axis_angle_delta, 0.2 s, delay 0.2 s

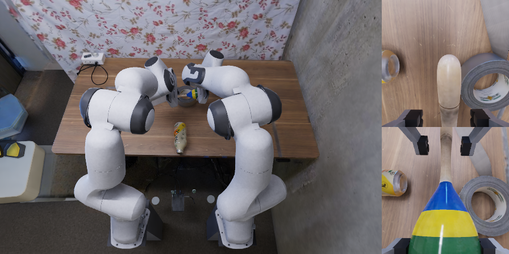R 593 -73 172, -2 26 -97, 100 9 0, 54. L 582 39 161, 3 -38 -92, 100 7 0, 42. Camera -185 -22 1163, 50 -1 -87, 0 -100 1

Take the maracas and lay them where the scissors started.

right rotation: 0.40 0.45 -0.80 0.1; gripper: 4.4
left position: 0.1 -0.2 -0.4; rotation: -0.97 0.25 0.04 0.3; gripper: 0.0
